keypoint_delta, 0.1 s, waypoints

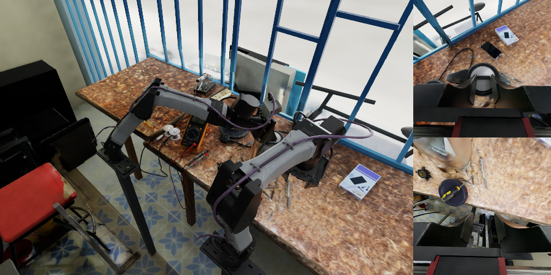R 283 643 468, 17 92 36, 89 0 -45, 55. L 252 656 693, 91 35 21, 22 1 -98, 36. Camera 853, 0 70 72, 100 0 0

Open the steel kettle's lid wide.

R499500500497501504506500500 L495476503496486544510488474
